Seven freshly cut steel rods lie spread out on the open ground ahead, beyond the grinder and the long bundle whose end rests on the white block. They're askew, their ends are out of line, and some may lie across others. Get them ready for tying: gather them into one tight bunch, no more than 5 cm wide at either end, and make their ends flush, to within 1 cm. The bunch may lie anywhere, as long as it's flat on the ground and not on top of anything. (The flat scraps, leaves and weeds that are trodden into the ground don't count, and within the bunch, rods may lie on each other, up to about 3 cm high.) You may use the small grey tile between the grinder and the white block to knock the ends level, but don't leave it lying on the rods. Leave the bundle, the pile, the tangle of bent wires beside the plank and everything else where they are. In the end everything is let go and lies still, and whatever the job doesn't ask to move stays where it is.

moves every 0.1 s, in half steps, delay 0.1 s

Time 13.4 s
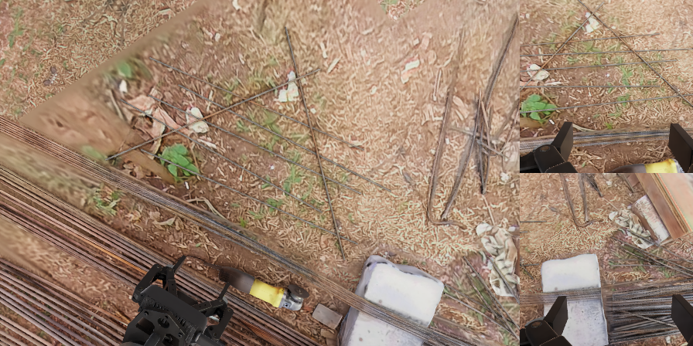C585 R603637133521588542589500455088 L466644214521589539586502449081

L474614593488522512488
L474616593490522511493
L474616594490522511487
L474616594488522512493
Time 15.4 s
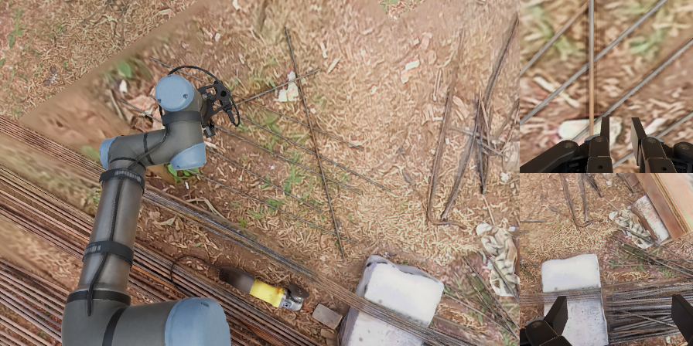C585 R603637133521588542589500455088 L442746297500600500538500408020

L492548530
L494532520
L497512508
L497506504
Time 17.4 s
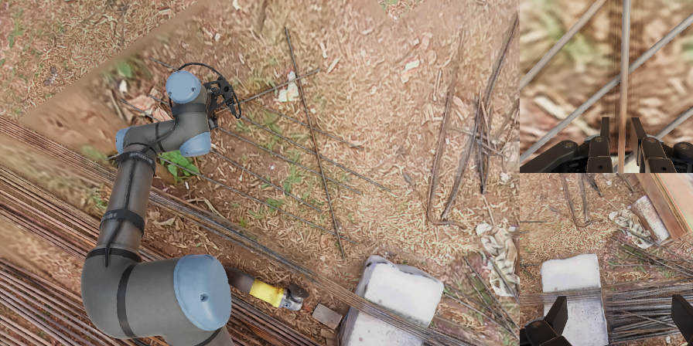C585 R603637133521588542589500455088 L441762303500600500538500407018

L500500500500500500482
L500500500500500500495
L500500500500500500495
L500500500500500500495
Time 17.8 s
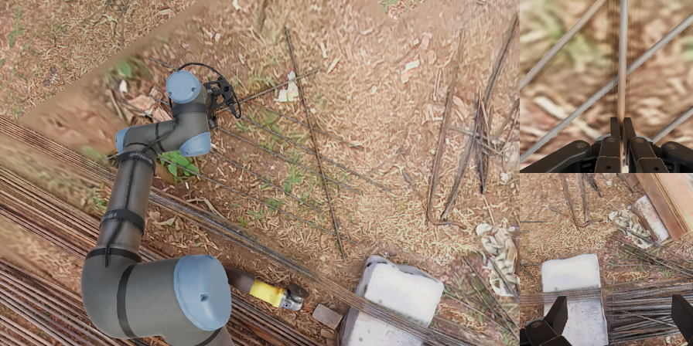C585 R603637133521588542589500455088 L441762303500600500538500407006

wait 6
L500494500
L500490500
L500476500
L501462502
L499462503
L501472502
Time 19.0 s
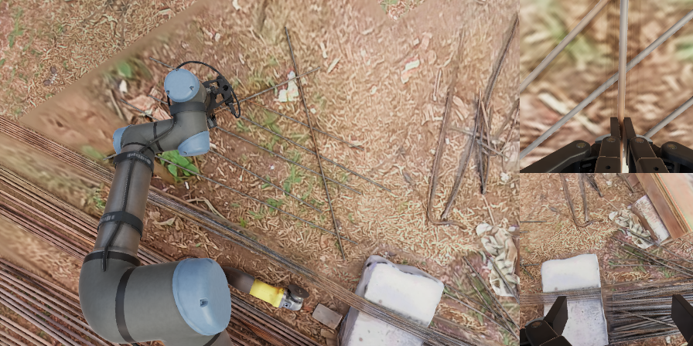C585 R603637133521588542589500455088 L441757303500600500538500407006

L501486502
L500492500
L500496500
hold
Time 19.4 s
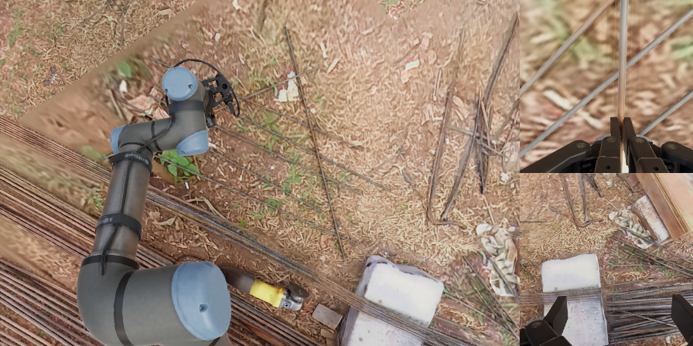C585 R603637133521588542589500455088 L441756303500600500538500407006

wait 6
L500500496500502500495
L502500490500506500495
L504500471500516500495
L504500458500522500495
L505500442500530500495
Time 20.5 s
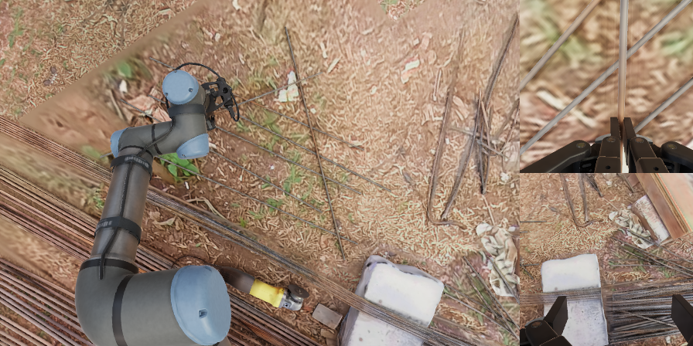C585 R603637133521588542589500455088 L441756298500600500530500405006

L506500439500534500495
L507500432500536500495
L508498434500536500495
L507498432500536500495
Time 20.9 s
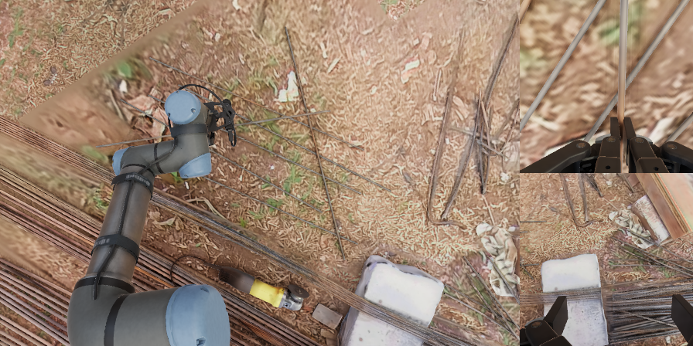C585 R603637133521588542589500455088 L442756287500600500509500400006

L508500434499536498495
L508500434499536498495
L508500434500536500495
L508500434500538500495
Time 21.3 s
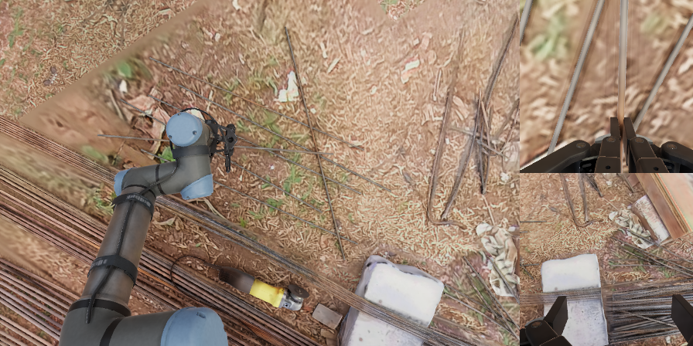C585 R603637133521588542589500455088 L444755275500600500486500401006

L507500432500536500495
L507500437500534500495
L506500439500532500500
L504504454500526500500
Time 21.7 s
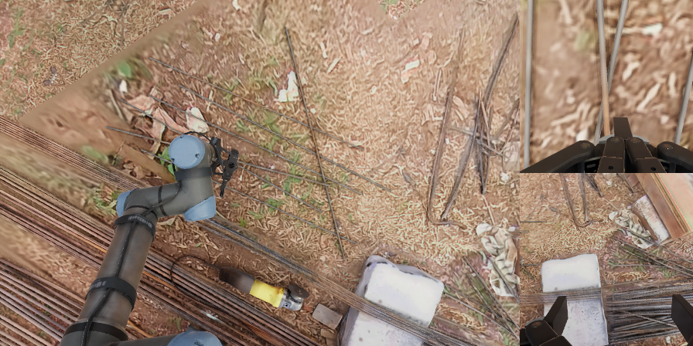C585 R603637133521588542589500455088 L445755263500600500464500407000

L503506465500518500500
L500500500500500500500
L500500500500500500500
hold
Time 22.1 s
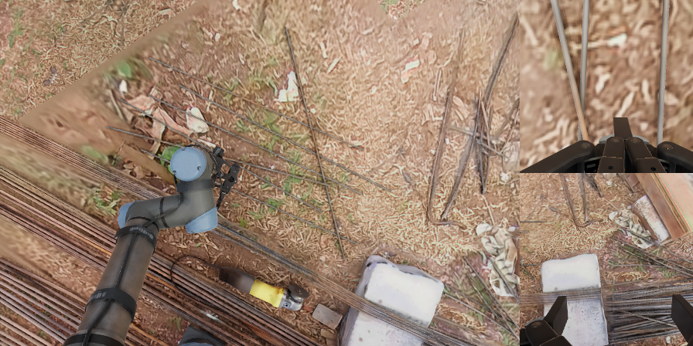C585 R603637133521588542589500455088 L446755260500600500460500409000

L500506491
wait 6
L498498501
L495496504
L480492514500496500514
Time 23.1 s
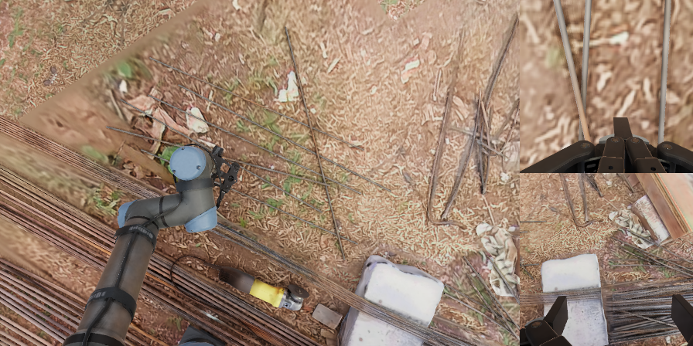C585 R603637133521588542589500455088 L445756259500600500458500409000

L465488524500492500500
L440492538500488500507
L426496544500486500500
L414500552500482500500
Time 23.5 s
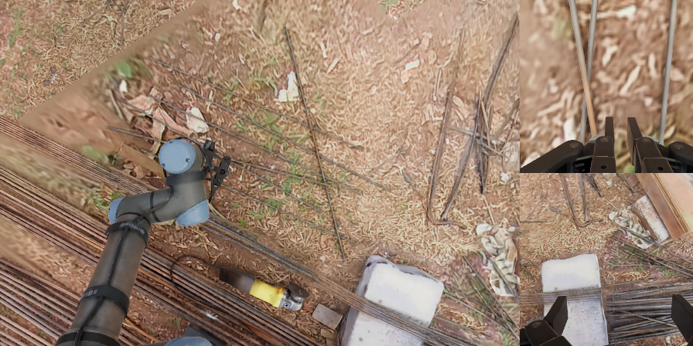C585 R603637133521588542589500455088 L436754265500600500464500407009

L414500552500482500506
L425502547500484500510
L435500540500488500509
L460500524499492498500
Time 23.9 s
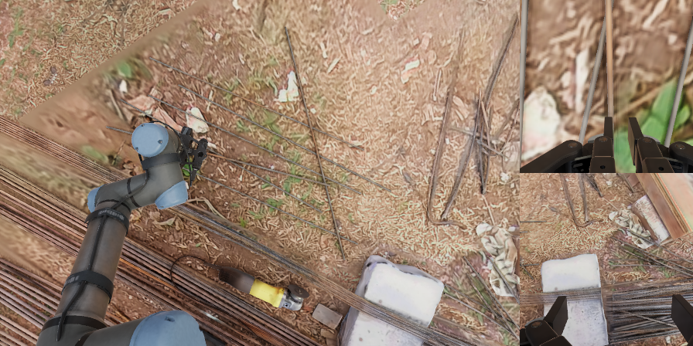C585 R603637133521588542589500455088 L422754274500600500473500404019

L475500517
L492502506
L495502504
hold
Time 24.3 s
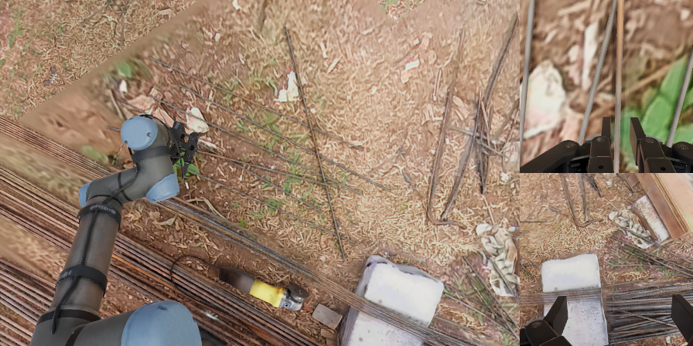C585 R603637133521588542589500455088 L419754276500600500475500403019

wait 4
L500504500
L500510500
L501524502
L502536499
L502540499
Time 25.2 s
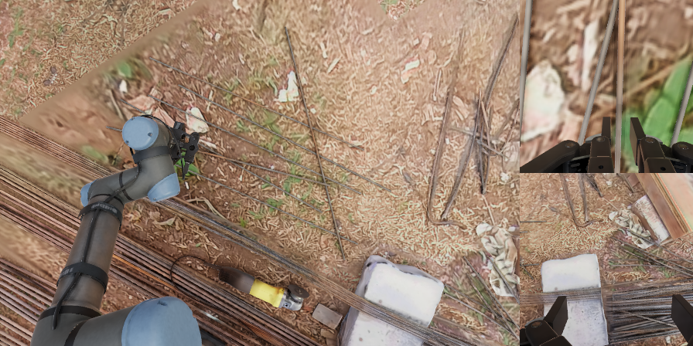C585 R603637133521588542589500455088 L419758276501600500475500403019

L502534499
L502522499
L502512499
hold
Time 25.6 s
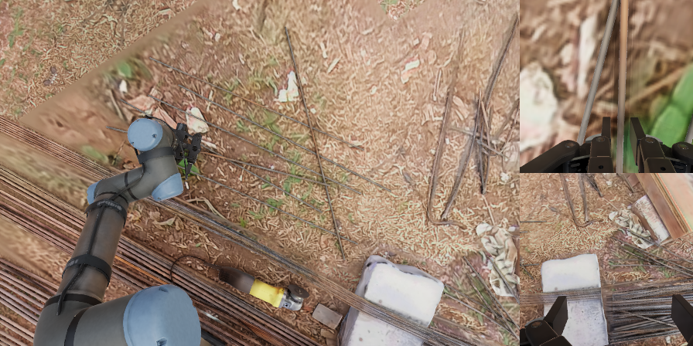C585 R603637133521588542589500455088 L419762276501600500475500403019

hold
L502500499500498500481
L502500499500498500481
L501500497500500500483
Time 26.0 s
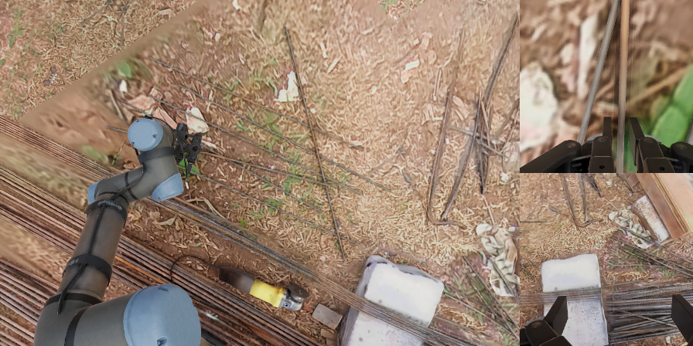C585 R603637133521588542589500455088 L419762276501600500476500403005

L501500497500500500495
L501500497500500500495
L500500500498500501495
hold
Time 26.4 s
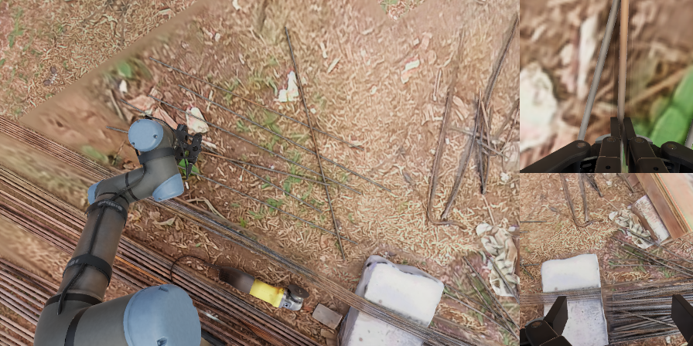C585 R603637133521588542589500455088 L419762276500600500476500403005

hold
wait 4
L500496500
L500492500
L500482500
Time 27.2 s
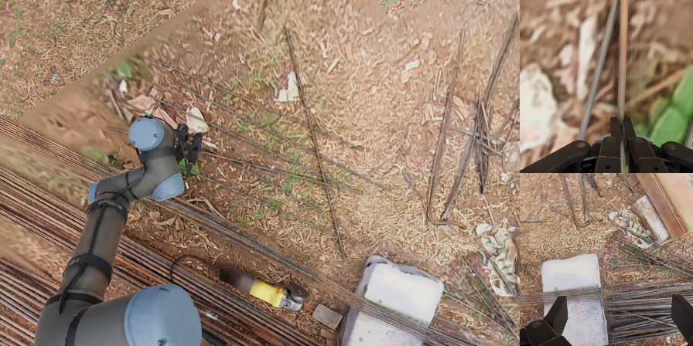C585 R603637133521588542589500455088 L419762276500600499475499403005

L500472500
L499472503
L499478503
L499488503
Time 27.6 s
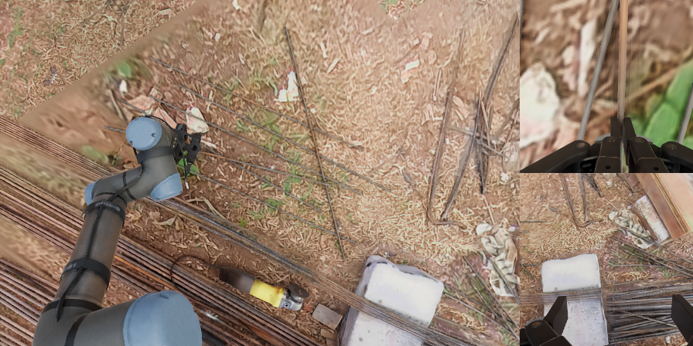C585 R603637133521588542589500455088 L419759276500600499475499403006

L500492500
L500496500
L500496500
hold
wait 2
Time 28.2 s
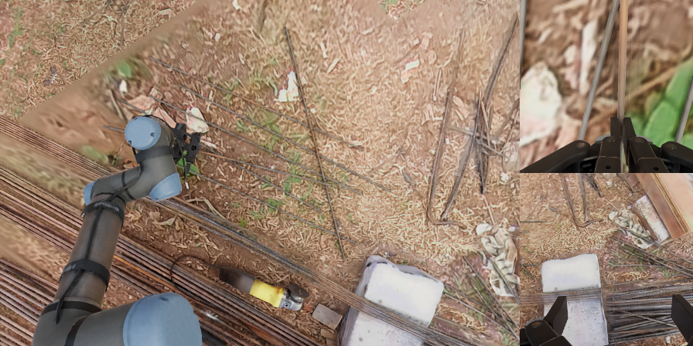C585 R603637133521588542589500455088 L419758276500600499475499403006

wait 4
L501500497500504500495
L505500491500510500495
L508500485500516500495
L510500480502520499495
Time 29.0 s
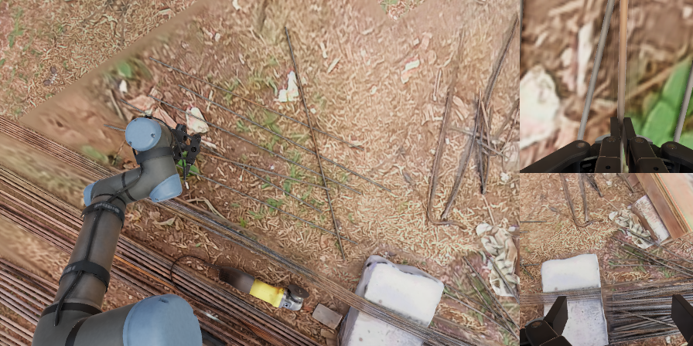C585 R603637133521588542589500455088 L420758274500600499470499405006

L511500477502524499495
L509502482500520500495
L506504486500516500495
L504510494500508500495
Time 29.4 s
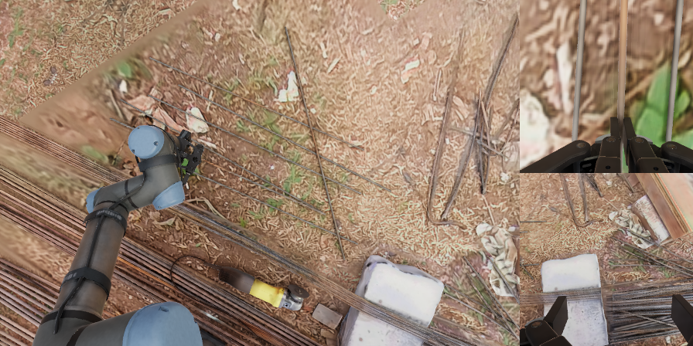C585 R603637133521588542589500455088 L421758271500600500458500409006

L502516495
L500520500
L500522500
L500518500
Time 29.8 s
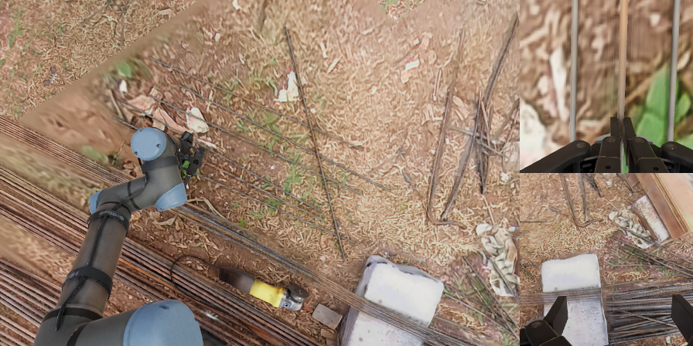C585 R603637133521588542589500455088 L422760270500600500457500410006

L500514500
L500508500
L500504500
hold
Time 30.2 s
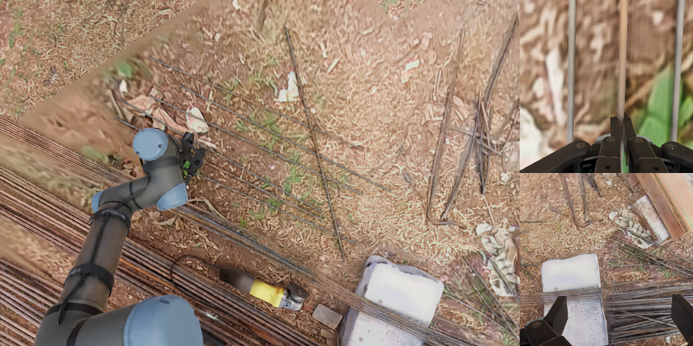C585 R603637133521588542589500455088 L422762270500600500457500410006

hold
L500502500500500500514
L500502500500500500513
L500500500500500500513
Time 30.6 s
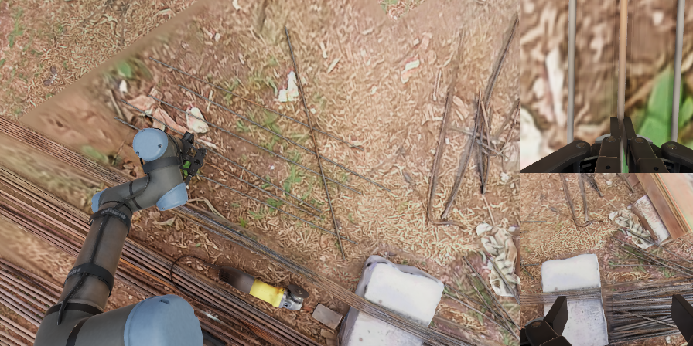C585 R603637133521588542589500455088 L422762270500600500457500410016

hold
L500492500
L500484500
L500480500
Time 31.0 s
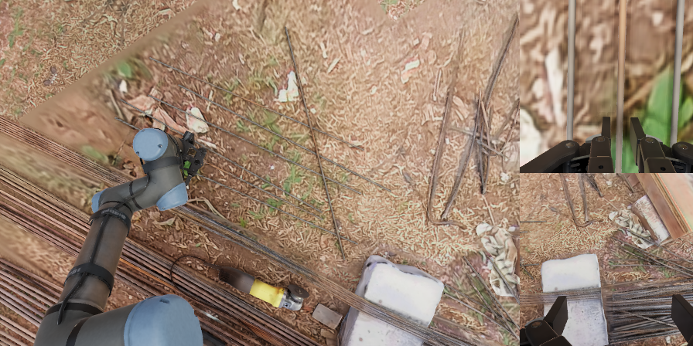C585 R603637133521588542589500455088 L422761270500600500457500410019

L501480502
L512474503500504500500
L527466505500506500500
L560466509500516500500
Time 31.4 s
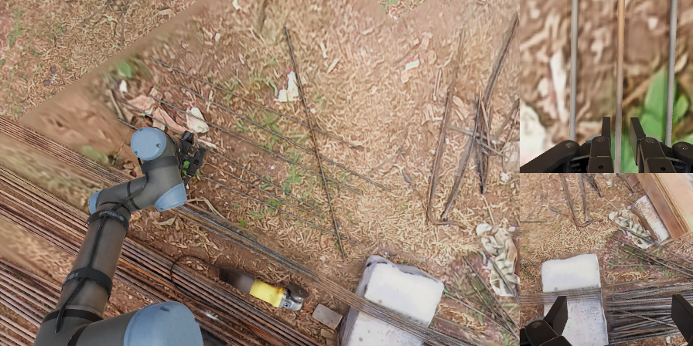C585 R603637133521588542589500455088 L424757270500600499455500411019

L580474510500520500500
L608484512501528502500
L616490515503528501500
L625496515503532501500
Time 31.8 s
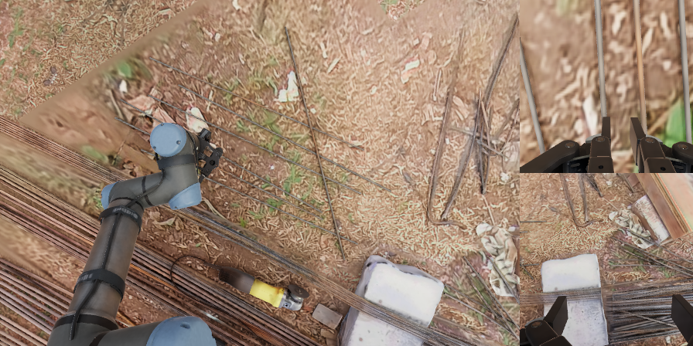C585 R603637133521588542589500455088 L441754272500600500442500418019

L623498516500530500500
L626500513500532500500
L624500514500532500500
L623500512500532500500
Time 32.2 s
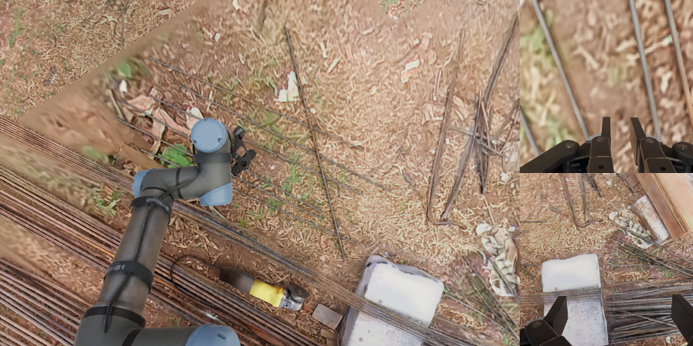C585 R603637133521588542589500455088 L464754275500600500427500431019

L626500513500532500500
L626500513500532500500
L626500513500532500500
L624500514500532500500
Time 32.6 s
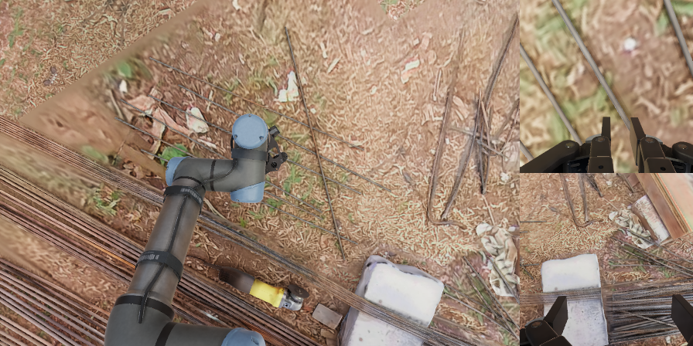C585 R603637133521588542589500455088 L486754277500600500415500447019

L626500513500532500500
L623500512500530500500
L623500512500530500500
L605500511500526500500
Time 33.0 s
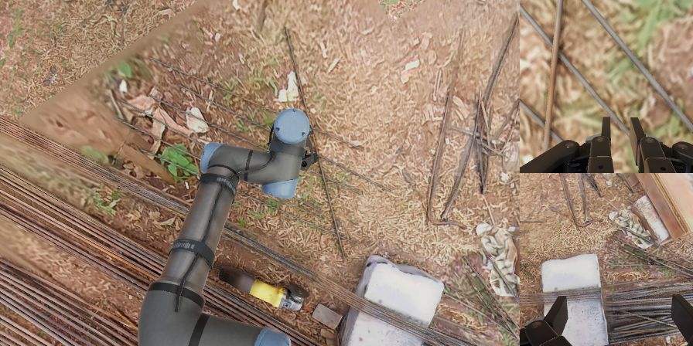C585 R603637133521588542589500455088 L509754279500600500406500465019

L589500510500522500500
L556500506500514500500
L537502502500508500500
L513500500
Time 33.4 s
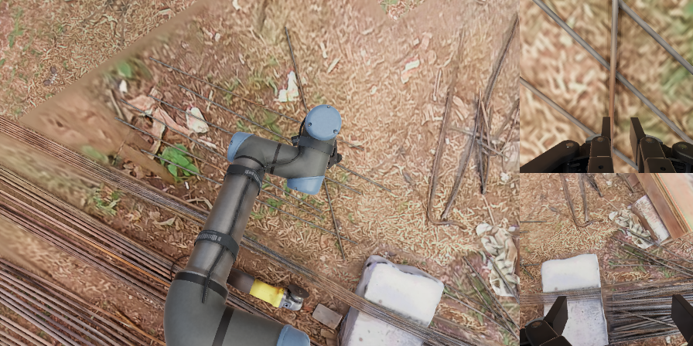C585 R603637133521588542589500455088 L521754281500600500403500475019

L506500499
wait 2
L502504499
L502510499
L504526498
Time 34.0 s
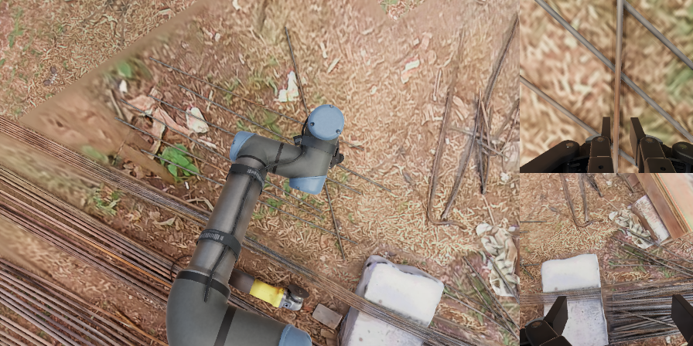C585 R603637133521588542589500455088 L522754281500600500403500475019

L503538496
L502542495
L502536495
L501524497
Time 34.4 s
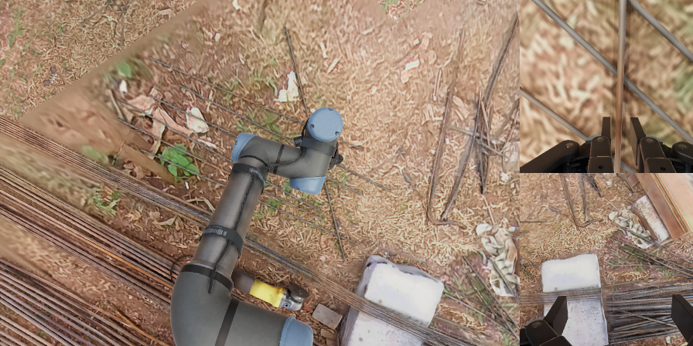C585 R603637133521588542589500455088 L522761281500600500403500475019

L502514499
L502504499
hold
L500500500500500500481
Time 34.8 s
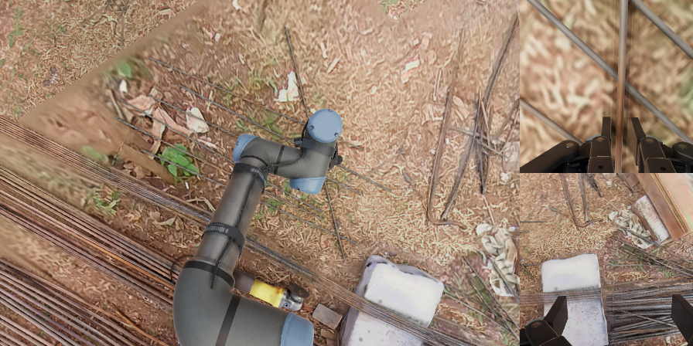C585 R603637133521588542589500455088 L522762280500600500403500475019

L500500500500502500481
L500500500500500500483
L500500500500500500495
L500500500500500500495
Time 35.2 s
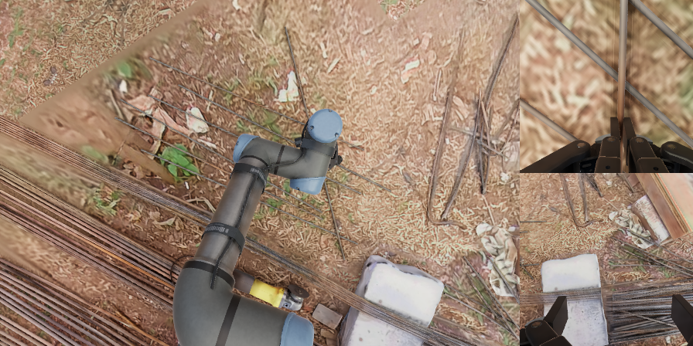C585 R603637133521588542589500455088 L522762280500600500403500475006

L500500500500502500495
hold
hold
hold
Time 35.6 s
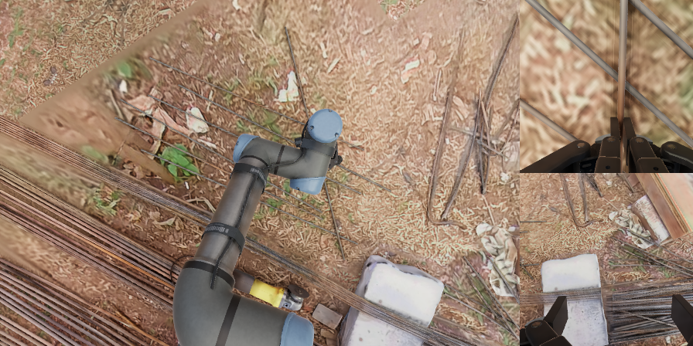C585 R603637133521588542589500455088 L522762280500600500403500476006

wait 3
L500496500
L500490500
L500478500
L501466502
L501468502
L501476502
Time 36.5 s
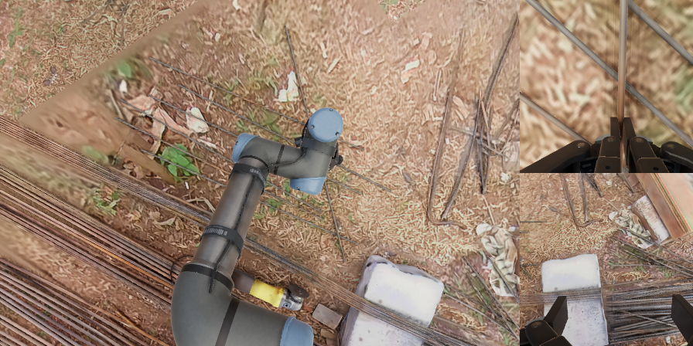C585 R603637133521588542589500455088 L522758280500600500403500476006

L501488502
L501492502
L501496502
hold
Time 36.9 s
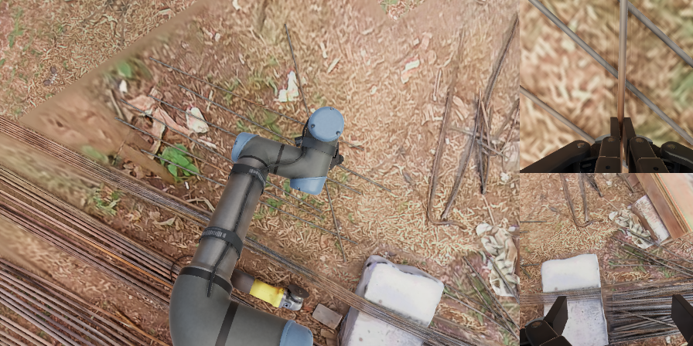C585 R603637133521588542589500455088 L522757280500600500403500476006

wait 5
L495500503500496500495
L489500505500494500495
L471500514500482500495
L459500520500474500495
L442500528500464500495
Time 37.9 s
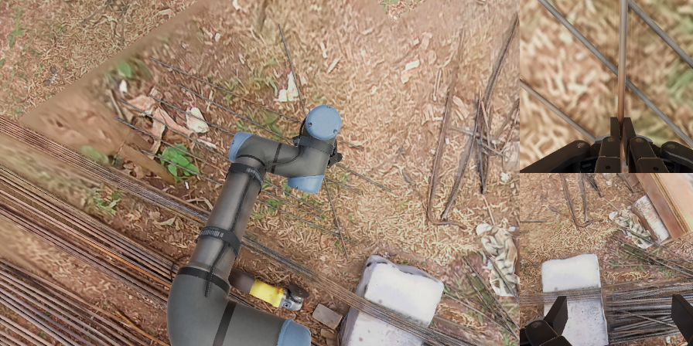C585 R603637133521588542589500455088 L518757282500600500406500467006

L437500530500462500495
L433500532500460500495
L434502529500460500495
L434504529498460501495
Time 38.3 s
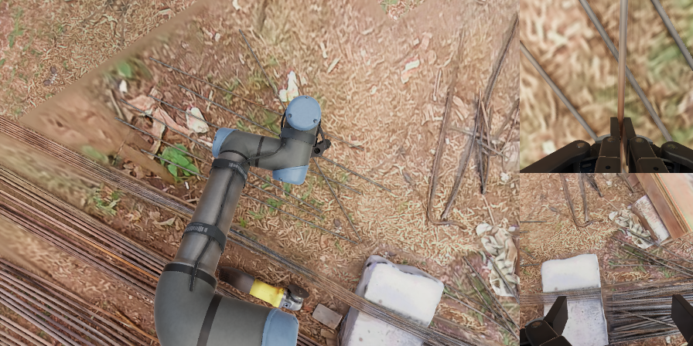C585 R603637133521588542589500455088 L507756288500600500416500445006

L432504530498460501495
L432506530498460501495
L432506528500460500495
L432506528500460500495
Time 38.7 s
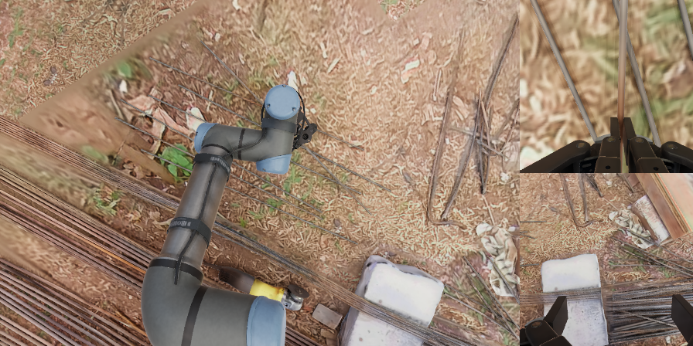C585 R603637133521588542589500455088 L495756294500600500433500426006

L432504530500460500495
L438506528498464501495
L445508524498466501495
L460512515498478501495
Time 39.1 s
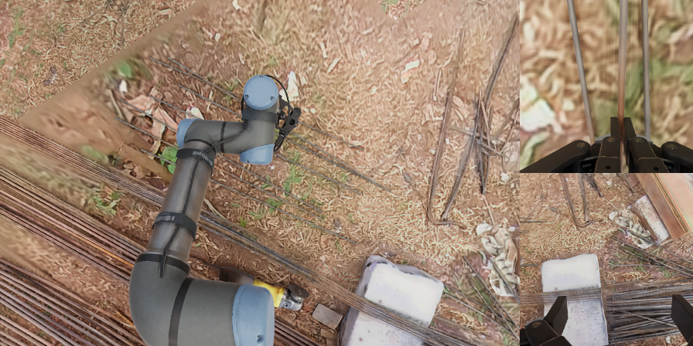C585 R603637133521588542589500455088 L484756299500600500452500412006

L474514510500486500495
L490522503
L494526501
L499528498
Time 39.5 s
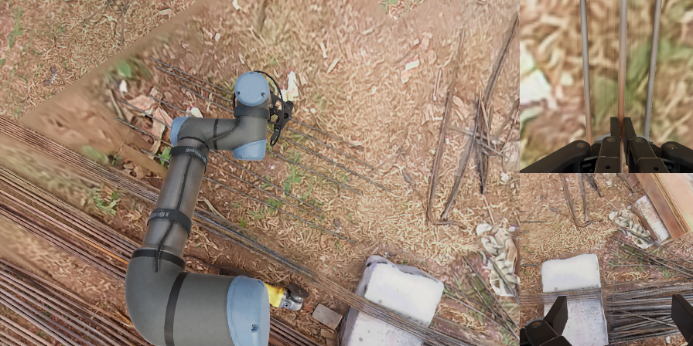C585 R603637133521588542589500455088 L481759301500600501457500410006

L498528496
L498522496
L498516496
L498510496
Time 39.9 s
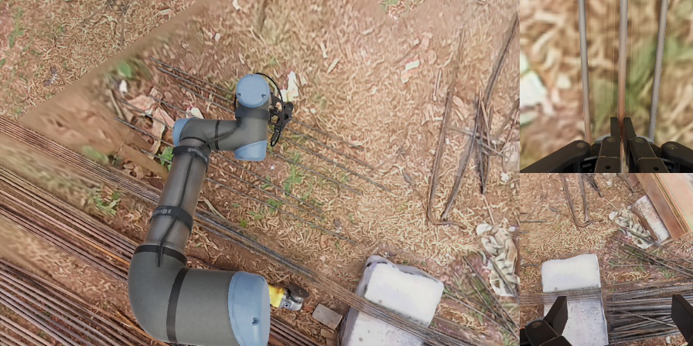C585 R603637133521588542589500455088 L481761301500600501457500410006

L498508496
L498508496
L498508496
L499506498
hold
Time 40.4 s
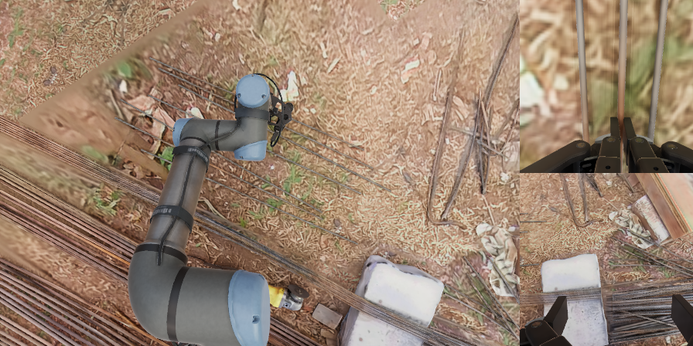C585 R603637133521588542589500455088 L481762300500600500457500410006

hold
hold
hold
L500500500500498500514
L500500500500498500513
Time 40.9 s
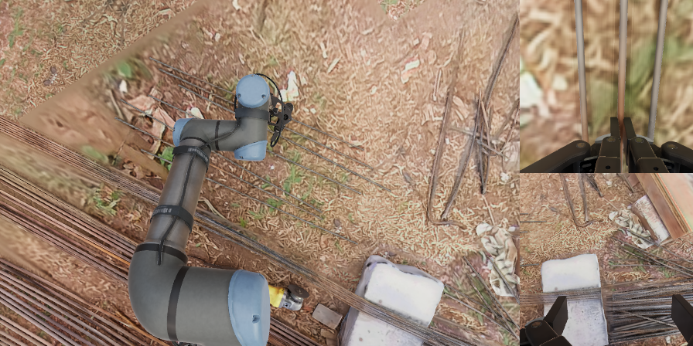C585 R603637133521588542589500455088 L481763300500600500457500410006

L500500500500500500513
hold
L500492500
L500484500
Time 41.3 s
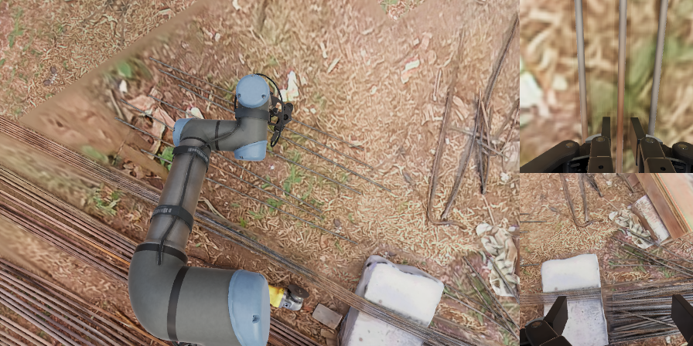C585 R603637133521588542589500455088 L481763300500600500457500410019

L500478500
L500474500
L504460485
L510446471
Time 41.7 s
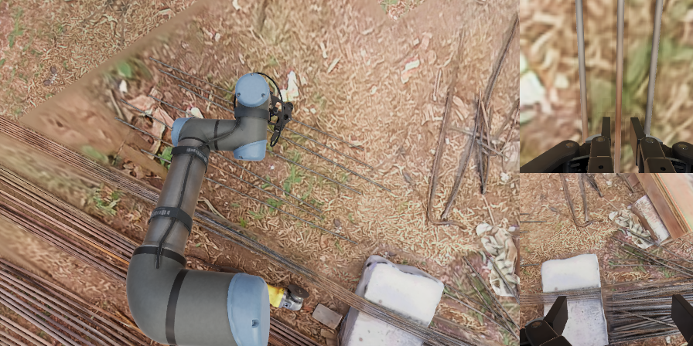C585 R603637133521588542589500455088 L481759300500600500457500410019

L522430434498500496512
L530424410498502496512
L538424380497502495523
L541428369498502496512
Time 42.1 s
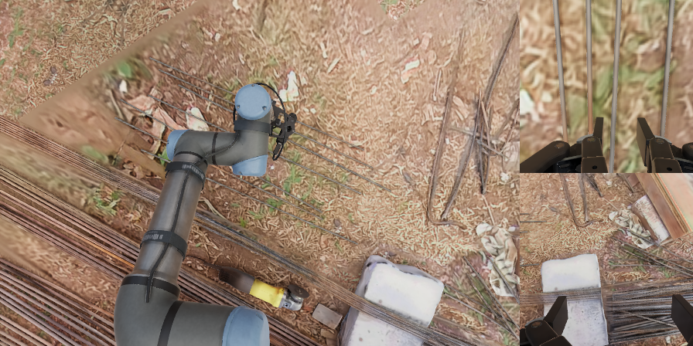C585 R603637133521588542589500455088 L485746285502600499457499410032

L544430361497502495523
L544428361500502496512
L545436358500502496520
L545442358500502496509
